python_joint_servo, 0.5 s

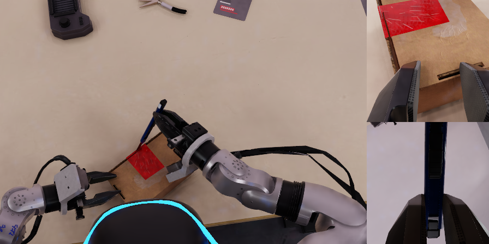R joints -46 -59 56 -29 -88 15 22, 327 -17 156, 79 61 -10, -47 70 54, 13. L joints -13 62 -16 -12 -38 4 -53, 232 91 64, 21 -90 -39, -97 -22 -2, 29. Camera 31 -32 791, 40 -3 -92, -11 -99 -1
right.servo_j([-0.805, -1.034, 0.974, -0.511, -1.531, 0.267, 0.379])
right.gripper.move(0.013)
left.servo_j([-0.233, 1.074, -0.282, -0.209, -0.662, 0.067, -0.923])
left.gripper.move(0.029)

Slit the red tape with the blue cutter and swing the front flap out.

right.servo_j([-0.802, -1.082, 0.950, -0.463, -1.480, 0.255, 0.299])
right.gripper.move(0.000)
left.servo_j([-0.227, 1.080, -0.298, -0.203, -0.653, 0.081, -0.923])
left.gripper.move(0.030)
